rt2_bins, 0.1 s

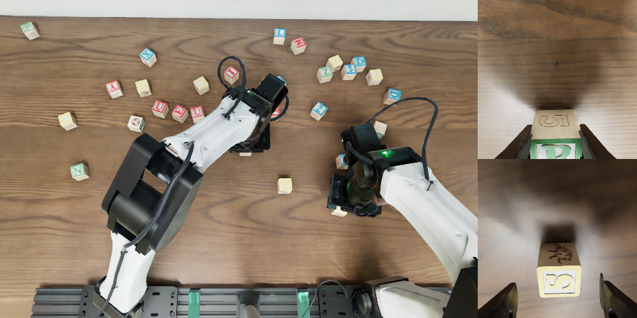R 208 -217 50, -6 -2 -100, -23 -97 3, 54. L 358 3 30, 11 -1 -99, 0 -100 1, 30. Camera 62 34 787, 32 -2 -95, 0 -100 2

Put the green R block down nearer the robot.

0 129 128 123 128 124 127 123 128 128 126 128 129 128 219
